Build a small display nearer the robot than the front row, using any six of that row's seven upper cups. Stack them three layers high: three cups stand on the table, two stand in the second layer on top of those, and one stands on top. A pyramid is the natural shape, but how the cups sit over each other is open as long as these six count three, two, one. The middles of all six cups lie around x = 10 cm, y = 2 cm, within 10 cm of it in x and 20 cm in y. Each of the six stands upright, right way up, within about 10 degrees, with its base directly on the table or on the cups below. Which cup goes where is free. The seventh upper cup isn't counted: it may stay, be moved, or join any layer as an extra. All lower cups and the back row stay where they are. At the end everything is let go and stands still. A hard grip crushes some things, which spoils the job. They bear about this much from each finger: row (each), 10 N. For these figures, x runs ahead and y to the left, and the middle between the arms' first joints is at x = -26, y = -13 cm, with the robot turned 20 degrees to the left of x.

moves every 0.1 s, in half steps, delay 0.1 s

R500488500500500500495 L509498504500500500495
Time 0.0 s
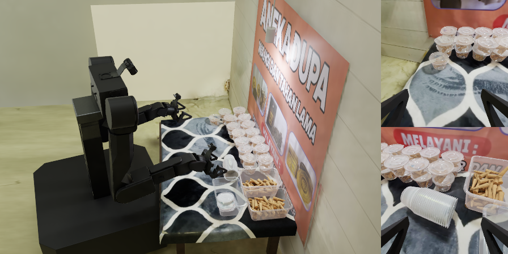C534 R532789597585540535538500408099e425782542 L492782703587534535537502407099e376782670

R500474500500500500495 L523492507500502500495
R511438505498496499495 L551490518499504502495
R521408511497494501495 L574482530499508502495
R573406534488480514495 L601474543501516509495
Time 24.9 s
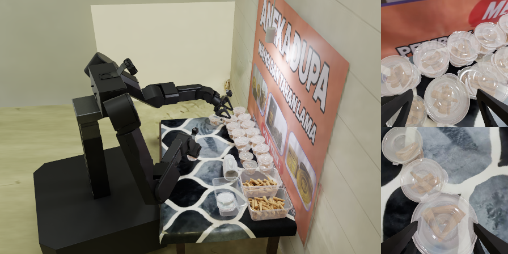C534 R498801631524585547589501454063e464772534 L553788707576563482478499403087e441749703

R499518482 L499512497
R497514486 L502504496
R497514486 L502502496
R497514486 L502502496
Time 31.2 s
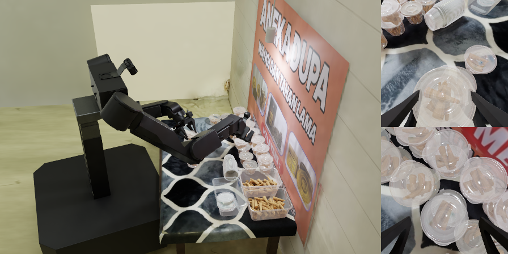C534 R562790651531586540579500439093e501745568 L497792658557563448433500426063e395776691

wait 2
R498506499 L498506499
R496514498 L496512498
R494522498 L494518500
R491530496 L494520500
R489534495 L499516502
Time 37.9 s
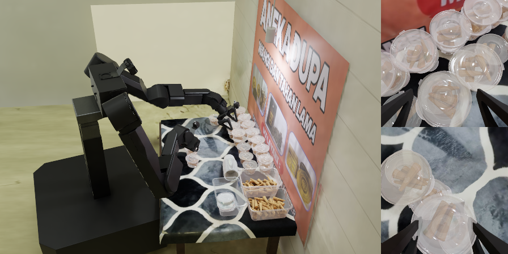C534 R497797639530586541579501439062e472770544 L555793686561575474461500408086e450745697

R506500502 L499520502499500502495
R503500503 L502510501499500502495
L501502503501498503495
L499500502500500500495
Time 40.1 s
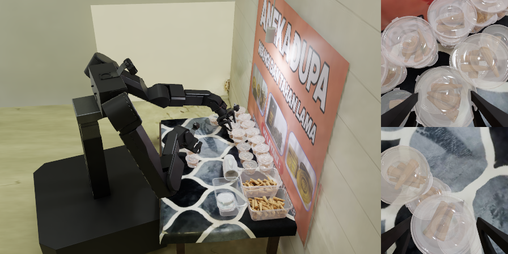C534 R498798638530587539579500439086e475768544 L555796686558577475461499408063e451745696

R508422497 L483414506
R500420457506500496500 L453406479499498491500
R497436412506500496500e512462408 L423406450500500489500
R491468378e499452374 L396432428500502489500
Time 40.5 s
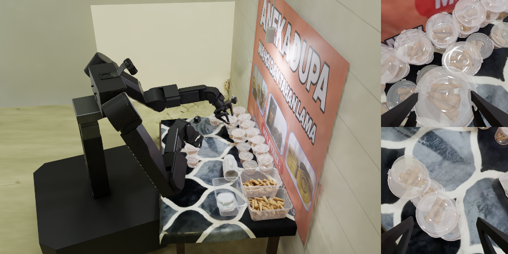C534 R499786633530587539579500439086e479764540 L547782682556579475461498408063e443753696

R483486381 L390442425500500489500
R475496401 L389450423498502488500
R481496414 L389456412498502488500
R486496434 L388474414499502491500
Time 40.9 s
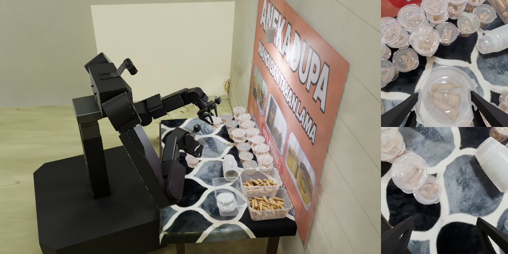C534 R498783610531587539579500438086e477755517 L524776668557579475462499408063e425769688

R488500445 L389484416499502493500e411540479
R488500465 L401496430e418526495
R490502477e495480474 L409508442506506496500
R490500492e501488487 L438526466
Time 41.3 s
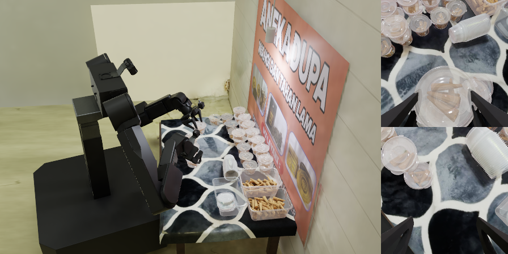C534 R497783601531587539579500438086e473749506 L505774653559577474462498408063e410777682

R491502496 L460536475
R492498503 L481534494e470498520
R494498504 L488528502e482494529
R494498504 L493518508
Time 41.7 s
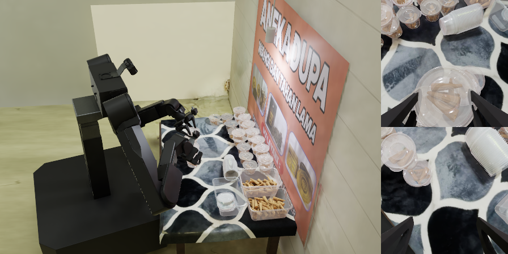C534 R497783599531587539579500438086e473747505 L498780648560576474462499408063e402779680

R495498502 L497508503
R495500502 L497506501
R497500503 L497506501
L497506503
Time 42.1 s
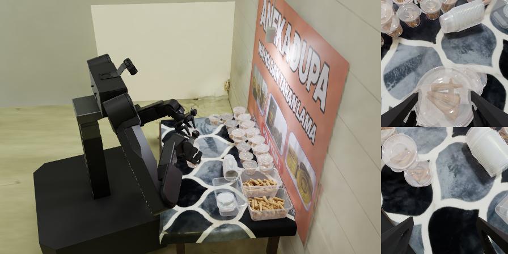C534 R496783600531587539579500438086e473747505 L498781648560576475461500408063e401779682

L498504504
L499504502
hold
hold
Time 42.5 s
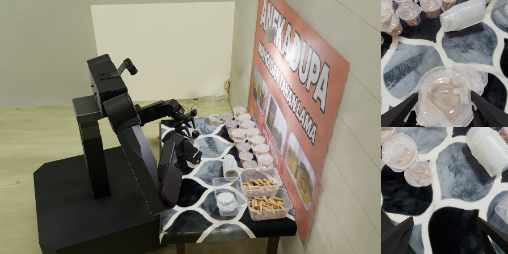C534 R496783600531587539579500438086e473747505 L498781649559576475461500408063e401779682

hold
L496506498
L494512498
L494518500
L494522500
L499518502e494496515
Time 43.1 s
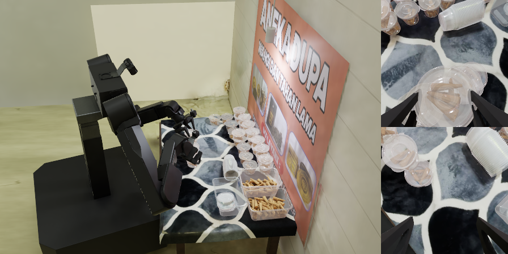C534 R496783600531587539579500438086e473747505 L497783648560576474461499408063e399779683

L500516504e497494518
L501510507
L503504503
hold
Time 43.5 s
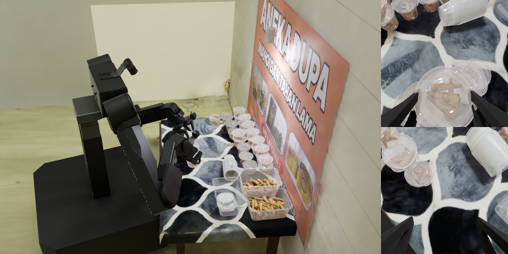C534 R496783600531587539579500438086e473747505 L497786649559577475461499408063e398778684

hold
hold
hold
L503496499501500498525
L503496499501500498525
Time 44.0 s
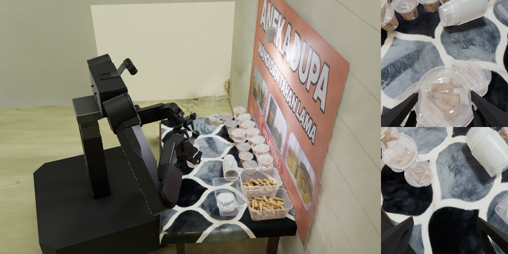C534 R496783600531587539579500438086e473747505 L497786648559577475461499408068e399778684

L502496501500500500515
L502496501e503496510
L502496501
hold
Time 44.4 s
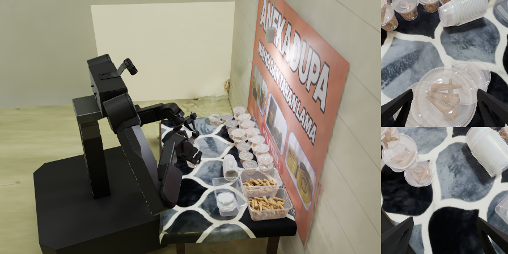C534 R496783600531587539579500438086e473747505 L497786648559577475462499408088e399778685

hold
hold
L504488500
L508476501
L510442502
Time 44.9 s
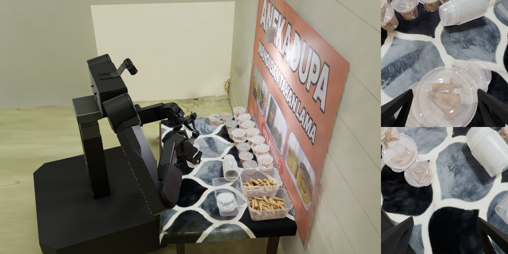C534 R496783600531587539579500438086e473747505 L497786649558578475461499408088e400777686

L506416502
L495416539497500490500e512474555
L484432576497500490500e486460587
L473470614508496497500
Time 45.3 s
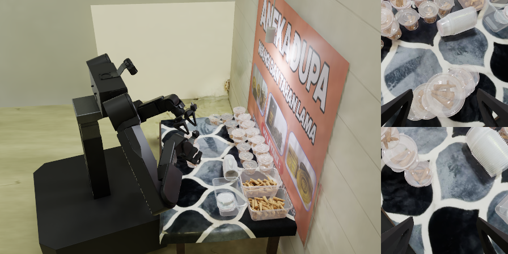C534 R496783600531587539579500438086e473747505 L496773651558576471459497409088e403775691

L477486601503494497500
L481492568e462462562
L481498557e468458563
L484504545
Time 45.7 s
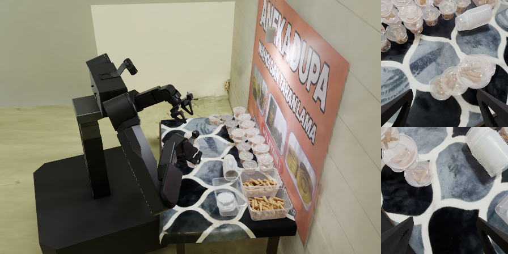C534 R496783600531587539579500438086e473747505 L492770670560575474462499408088e396767706

L491502518
hold
Le500490511
Le502490512
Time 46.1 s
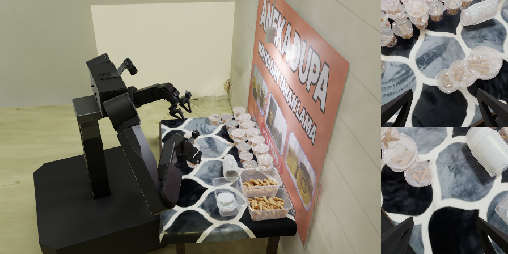C534 R496783600531587539579500438086e473747505 L491770674560576475462499408088e393763711

hold
L502498496
L502498496
L502498496
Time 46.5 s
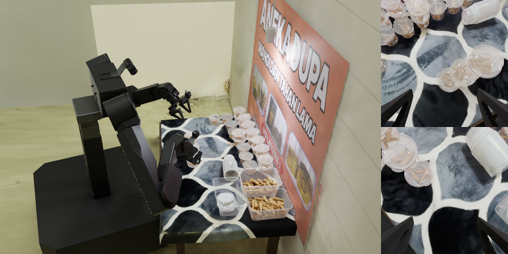C534 R496783600531587539579500438086e473747505 L490771675560576475462500408088e392762713

hold
hold
hold
hold
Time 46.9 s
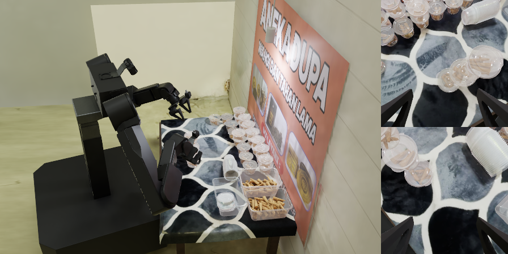C534 R496783600531587539579500438086e473747505 L490771674560576475462500408088e393762713

hold
hold
hold
hold
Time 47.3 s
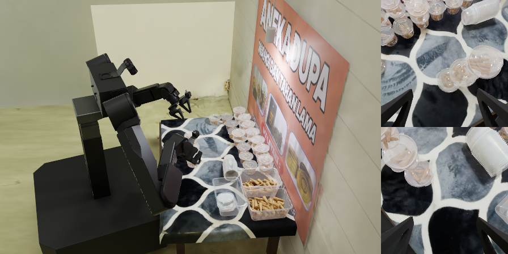C534 R496783600531587539579500438086e473747505 L490771674560576475462500408088e393762713

hold
hold
hold
hold
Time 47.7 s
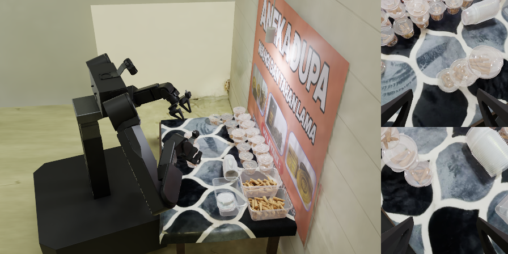C534 R496783600531587539579500438086e473747505 L490771674560576475462500408088e393762713

done
